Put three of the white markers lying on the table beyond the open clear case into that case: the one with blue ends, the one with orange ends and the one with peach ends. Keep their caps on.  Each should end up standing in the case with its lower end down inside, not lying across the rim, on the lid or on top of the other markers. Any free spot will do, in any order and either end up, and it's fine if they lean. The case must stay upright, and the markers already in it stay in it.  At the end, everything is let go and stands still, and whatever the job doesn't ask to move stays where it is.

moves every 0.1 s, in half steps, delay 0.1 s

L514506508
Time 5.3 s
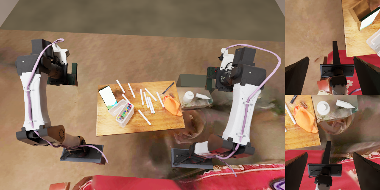C562 R583666349502587549600500495087 L406668357502590543600500496087

L525510516
L546520528
L560526542500494498500
L565532543497492496500
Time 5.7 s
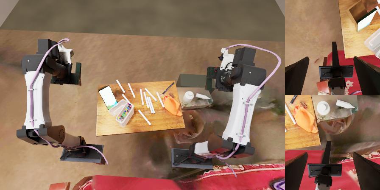C562 R583666349502587549600500495087 L412670360503590543600500493087

L563534543497486494487
L563534543497484494487
L567532545499484494492
L549524534499486496500
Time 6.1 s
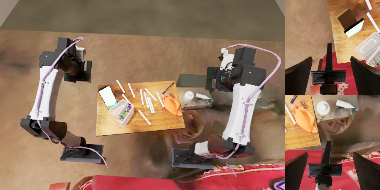C562 R583666349502587549600500495087 L423676368504591541600498495075

L548526532499486494489
L552528537499486494489
L565536543497486494494
L549528534497488494500
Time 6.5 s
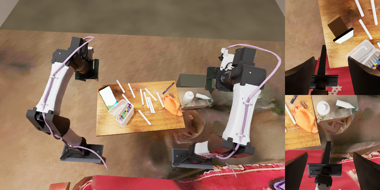C562 R583666349502587549600500495087 L431680372504592539600496499064

L550522538501486494489
L555516545505486493489
L568522551504486491493
L552516541503488493500
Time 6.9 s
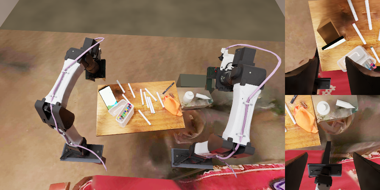C562 R583666349502587549600500495087 L440688378505593535600494504054

L550518542503486493487
L556516549504486491488
L567524553504486489493
L552520541504488491500
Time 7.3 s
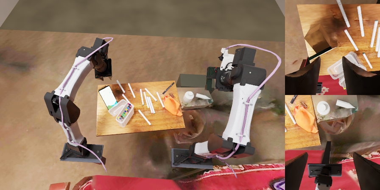C562 R583666349502587549600500495087 L448694383505594534599492508042

L552524539503486491488
L555524545504486489488
L564534551504486489494
L552526539503488491500
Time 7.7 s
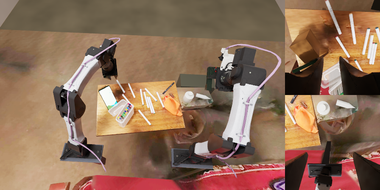C562 R583666349502587549600500495087 L456702389506594533598489514030

L550530538500488490500
L553532543502486487500
L560542548501484486500
L551534533500488488500
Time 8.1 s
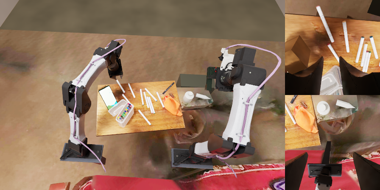C562 R583666349502587549600500495087 L461708393506595531597487519030

L548540532499488486500
L549542536501486484500
L552550537499486482500
L543544527497488486500
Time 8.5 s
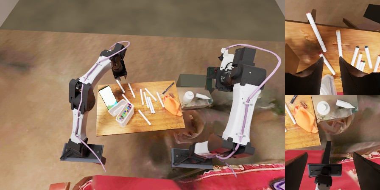C562 R583666349502587549600500495087 L466719399508595530595484526030

L537538522497490486500
L532528521499490486500
L528528517499490486500
L523532512498492488500
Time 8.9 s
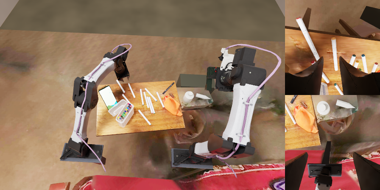C562 R583666349502587549600500495087 L469725401510595530593481531030

L517532505496494491500
L513534502494494491500
L511532502493494493500
L511530502493494493500
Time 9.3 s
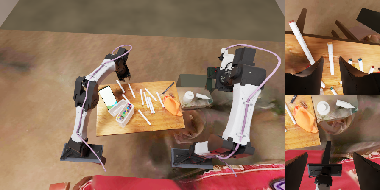C562 R583666349502587549600500495087 L471728403512595530592477533030

L511530504495496493500
L511524506497496492500
L511520502497496492500
L508518499497496494500
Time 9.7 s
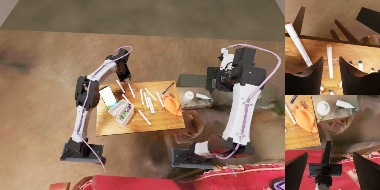C562 R583666349502587549600500495087 L472731403514595529591476534030

L506516499497498496500
L506510501
L507508503
L507508503
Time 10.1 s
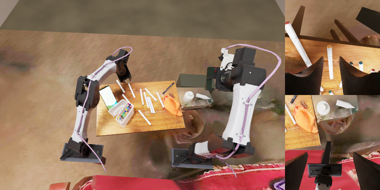C562 R583666349502587549600500495087 L472732403513595528591477535030

L507508503
L507508503
L507508503
L507506503
L504504501
L504498501
hold
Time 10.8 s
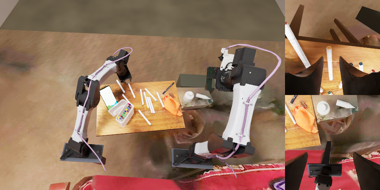C562 R583666349502587549600500495087 L472733403514595528590476536030

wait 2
L503504504492500501492
L503508506485500507492
L503510508483500507495
L504510509491500504500
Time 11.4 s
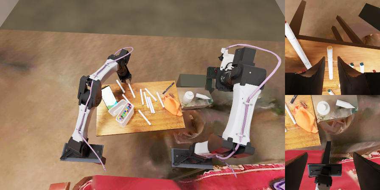C562 R583666349502587549600500495087 L472736402511597519591482537023

L504504509494500503500
L501502508496500503500
L501506506496500503500
L501510504494500503500
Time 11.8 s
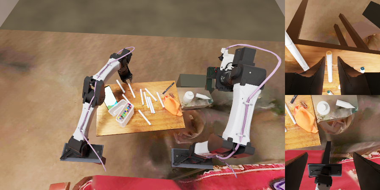C562 R583666349502587549600500495087 L473738403510598516591484538023

L500508502494500503500
L498508502496500503500
L498506498496500503500
L497506496
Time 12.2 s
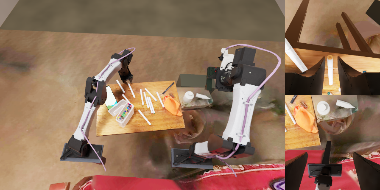C562 R583666349502587549600500495087 L473741403508599513591487538023

L498504498
L495510493494500503500
L500500500500500500500
L500500500
hold
L497502496
L497500496498500500476
L497500496498500500476
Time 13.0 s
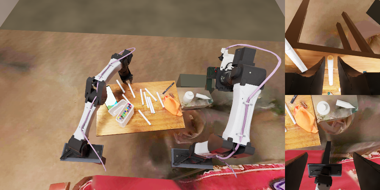C562 R583666349502587549600500495087 L473741403508599513591487539017

L499500496498500500490
L499500496498500500491
L499500496498500500491
L497500496
L498500498
hold
L500484498504502501491
L502468500509502503491
L501428496521504506491
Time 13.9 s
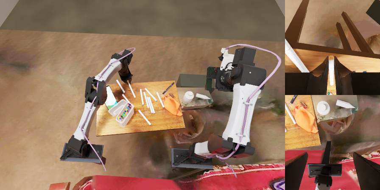C562 R583666349502587549600500495087 L473741403509599513591487538010

L499388494534506510491
L502348487547510512491
L506316489557512512491
L501350494545508510491
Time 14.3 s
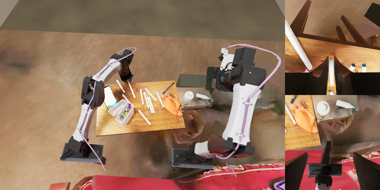C562 R583666349502587549600500495087 L474732401507597524593485535010

L492364487543508514491
L486380478544508516491
L485372462550510519491
L488348455556512518491
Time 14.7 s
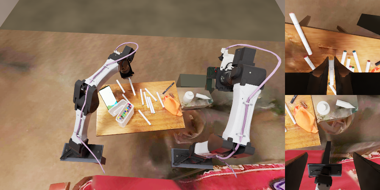C562 R583666349502587549600500495087 L475715398504590543595483527010

L485342450560512518491
L479352449558510518491
L475372440557508520491
L472386438555506523491
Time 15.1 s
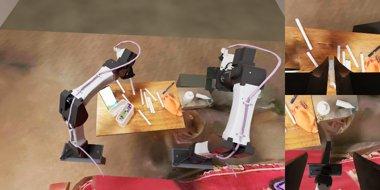C562 R583666349502587549600500495087 L478695390506575566597480514010

L471396432555504523491
L469400430555504523491
L464408427555502523491
L462414426555502523491
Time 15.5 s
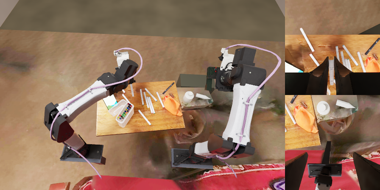C562 R583666349502587549600500495087 L479682379507555583599484502010

L462426424555500523491
L460436424553498523491
L458448424551498525491
L457460429549496526491
